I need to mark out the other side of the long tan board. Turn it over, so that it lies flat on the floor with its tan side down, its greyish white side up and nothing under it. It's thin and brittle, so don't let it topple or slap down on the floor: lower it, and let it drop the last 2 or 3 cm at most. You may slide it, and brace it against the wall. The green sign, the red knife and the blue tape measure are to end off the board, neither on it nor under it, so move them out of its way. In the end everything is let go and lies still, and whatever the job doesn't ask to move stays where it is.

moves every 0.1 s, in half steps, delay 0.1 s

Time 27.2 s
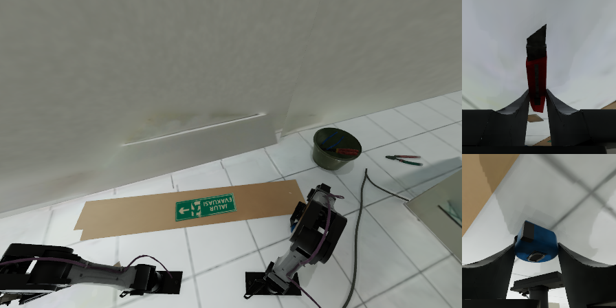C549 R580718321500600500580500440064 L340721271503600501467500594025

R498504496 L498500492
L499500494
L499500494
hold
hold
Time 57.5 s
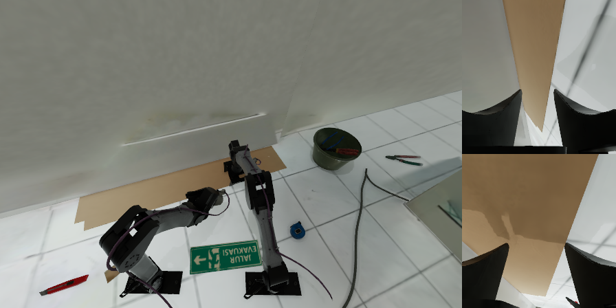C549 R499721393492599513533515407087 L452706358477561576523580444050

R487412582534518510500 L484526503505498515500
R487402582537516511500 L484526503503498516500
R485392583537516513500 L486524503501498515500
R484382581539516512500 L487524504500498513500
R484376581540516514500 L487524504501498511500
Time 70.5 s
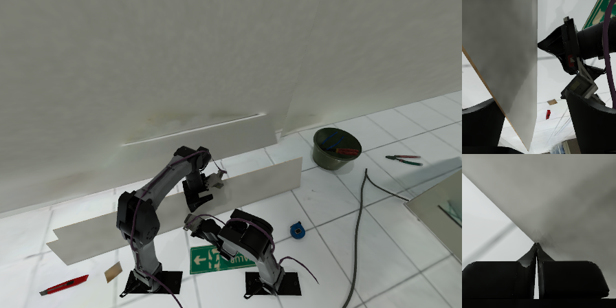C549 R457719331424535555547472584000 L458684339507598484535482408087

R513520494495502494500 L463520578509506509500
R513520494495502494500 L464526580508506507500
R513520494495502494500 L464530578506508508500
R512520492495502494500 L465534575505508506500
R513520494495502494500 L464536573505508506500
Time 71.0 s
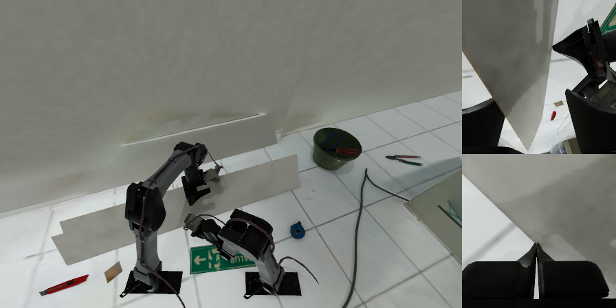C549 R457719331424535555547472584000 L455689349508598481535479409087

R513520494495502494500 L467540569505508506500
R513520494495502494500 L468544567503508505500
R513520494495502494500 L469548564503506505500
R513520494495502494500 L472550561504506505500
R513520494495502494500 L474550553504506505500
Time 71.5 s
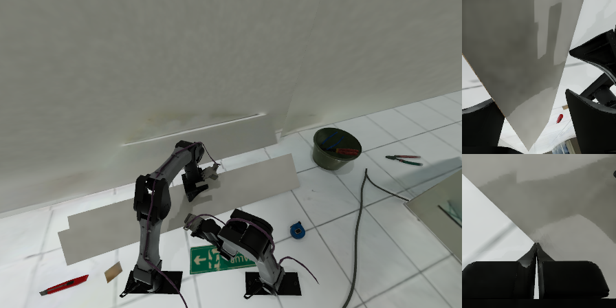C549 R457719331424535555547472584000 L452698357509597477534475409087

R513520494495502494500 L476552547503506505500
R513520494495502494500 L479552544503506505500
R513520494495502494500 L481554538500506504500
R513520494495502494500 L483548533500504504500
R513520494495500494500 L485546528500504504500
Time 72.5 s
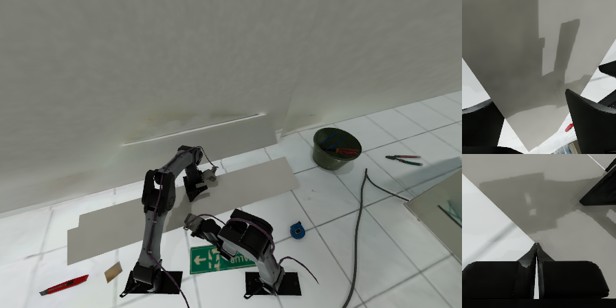C549 R457719331424535555547472584000 L449715365511596474534472410088

R512520492495500494500 L485520523503502505500
R513520494495500494500 L484514526503502505500
R512520492495500494500 L481510529505504506500
R512520492495500494500 L479506530506504508500
R512520492495500494500 L476504534508504507500
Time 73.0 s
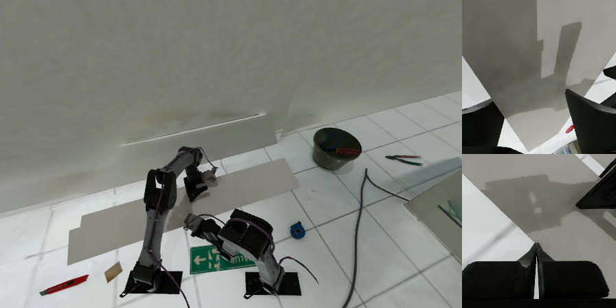C549 R457719331424535555547472584000 L449718366512595472534470411088

R513520494495502494500 L475504535509506509500
R513520494495500494500 L473504536509506509500
R513520494495500494500 L473504536509506509500
R512520492495500494500 L469506537509506509500
R512520492495500494500 L471506532507506510500
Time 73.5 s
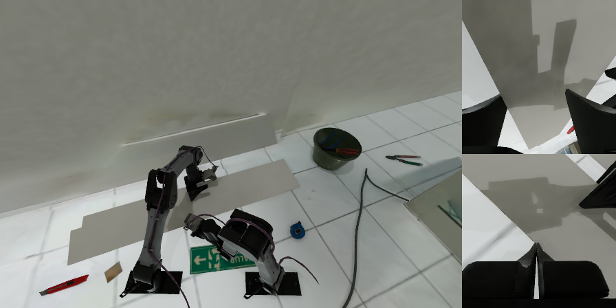C549 R457719331424535555547472584000 L450718368512595473533470411088

R513520494495500494500 L472506529508506512500
R513520494495500494500 L472506525508506512500
R513520494495500494500 L471506523508506512500
R512520492496500493500 L471506523508506512500
R512520492495500494500 L471506523508506512500
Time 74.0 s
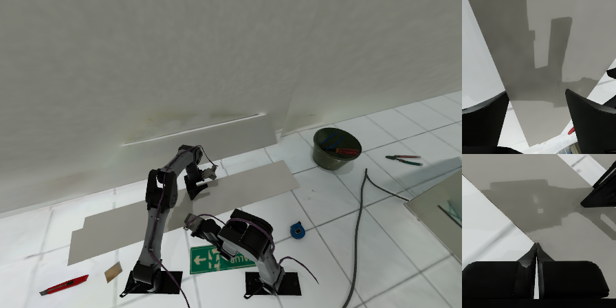C549 R457719331424535555547472584000 L449718369513595473533470410088

R513520494495500494500 L473504522505506511500
R513520494495502494500 L477504516504504509500
R512520492495500494500 L477506516504504509500
R513520494495500494500 L481504511504504509500
R513520494495500494500 L487504509504502507500
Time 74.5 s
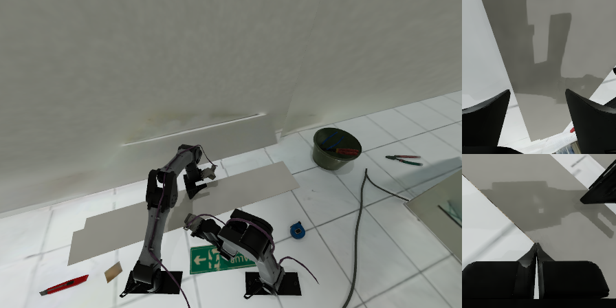C549 R457719331424535555547472584000 L447719370510596474533472410088

R512520492495500494500 L494502505
R512520492495500494500 L497500504
R512520492495500494500
R513520494495500494500
R512520492495500494500
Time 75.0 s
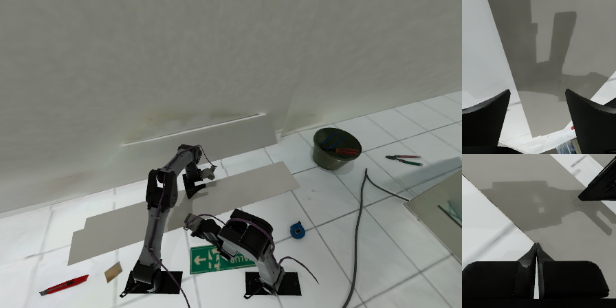C549 R457719331424535555547472584000 L446719371506597475532474409088

R512520492495500494500
R527504487495500494500 L503478501510500502500
R542490482495500494500 L503456501521500506500
R565468482495498494500 L506432477529500510500
R577454485496498495500 L511406454537498513500
R585436501496496497500 L521390438543498515500
R584420512500492500500 L524392430544498516500
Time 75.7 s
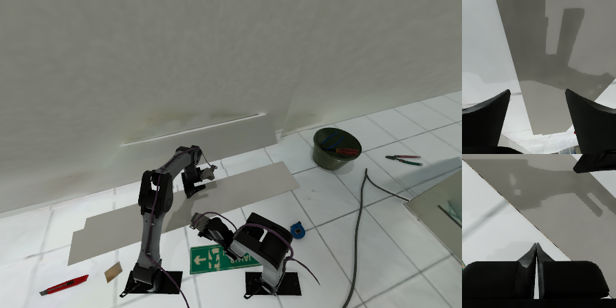C549 R469718329430546554548474584000 L446712370502600492532492406087

R585412519501490502500 L519404426540496518500
R583416515503486501500 L514416424539492521500
R577418516503482501500 L507428432536490518500
R570410524507480501500 L502436441534490515500
R546408526513478505500 L494458461523490511500
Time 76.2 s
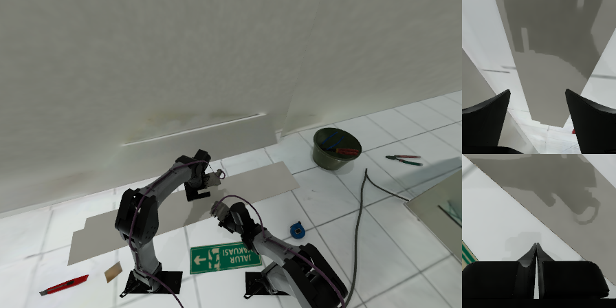C549 R494709332438559552551480584000 L452695358494598520529521407087

R531414523517478507500 L491476473512490507500
R506436513517478507500 L489492483504492505500
R493452508517480507500 L491496482502494504500
R484460503515484508500 L496496482
R487464504512488507500 L496496482
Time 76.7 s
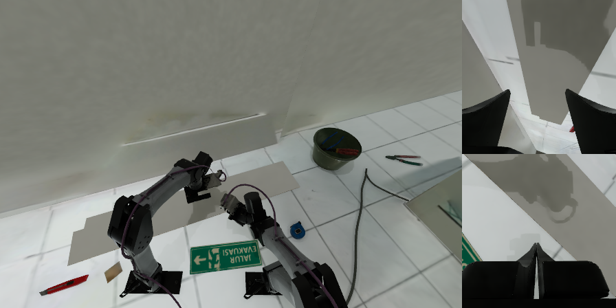C549 R501701335435559549546479586000 L452691356489596526530528409087

R489466505512490507500 L497496484
R489466505512492507500 L497494490
R491472504510494506500 L499494494
R493480504506496504500 L500498496
R497490504
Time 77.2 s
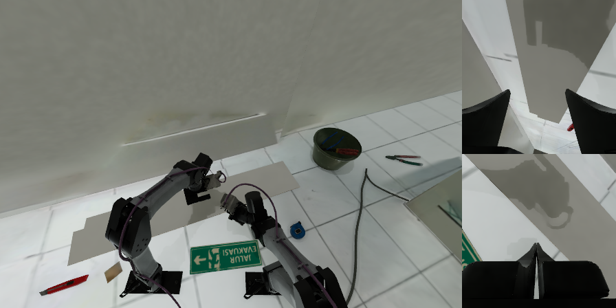C549 R500698335432555548543477587000 L451691355489596527532529410087

R499496503
hold
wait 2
R501500502500502500540
R501500502500502500540
R500500500500502500540
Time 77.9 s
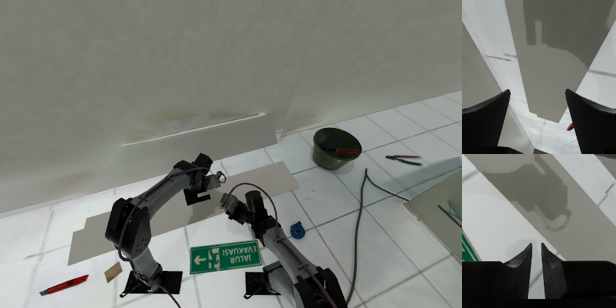C549 R499697336431554548542477587027 L451691354488596527532529410087

R501500502500500500540
R501500502500502500540
R500500500500500500522
R500502500500500500505
hold
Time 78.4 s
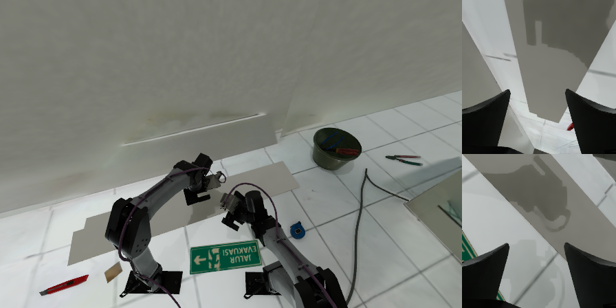C549 R499697336431554548542476587086 L451691354488596527532529410087

hold
hold
hold
hold
hold
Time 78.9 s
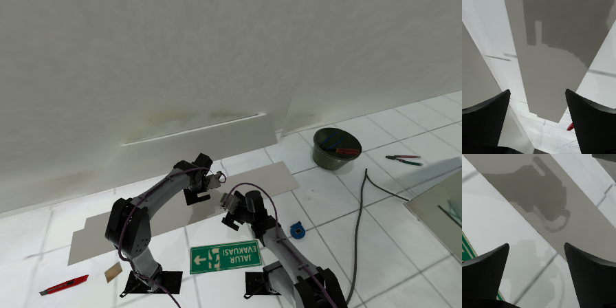C549 R499697336431554548542476587086 L451691354488596527532529410087

hold
hold
hold
hold
hold
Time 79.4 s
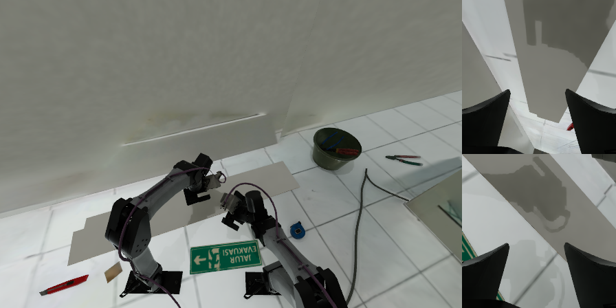C549 R499697336431554548542476587086 L451691354488596527532529410087

hold
hold
hold
hold
hold
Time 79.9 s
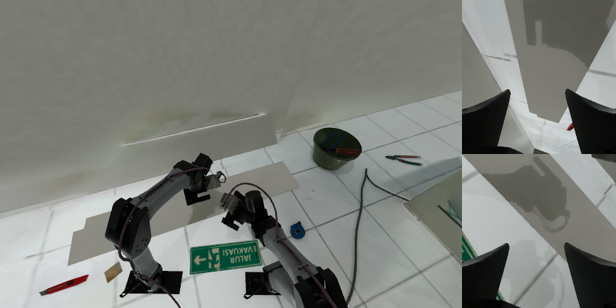C549 R499697336431554548542476587086 L451691354488596527532529410087

done
